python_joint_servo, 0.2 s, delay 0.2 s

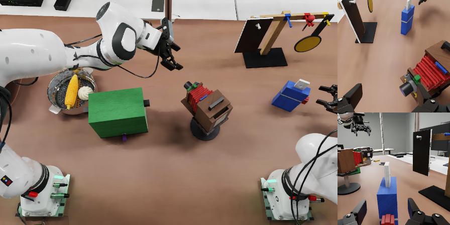R joints -61 25 2 -128 54 84 -157, 377 -690 183, 40 90 -15, 91 -41 -1, 72. L joints -38 9 -12 -113 -50 151 74, 439 -49 341, 7 -70 -71, -99 -10 0, 89. Camera -151 -7 1105, 42 0 -91, 2 -100 1
right.servo_j([-1.061, 0.433, 0.029, -2.228, 0.947, 1.459, -2.735])
right.gripper.move(0.072)
left.servo_j([-0.669, 0.152, -0.204, -1.975, -0.869, 2.631, 1.291])
left.gripper.move(0.089)

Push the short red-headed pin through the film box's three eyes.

right.servo_j([-1.024, 0.355, 0.068, -2.306, 0.890, 1.754, -2.716])
left.gripper.move(0.090)
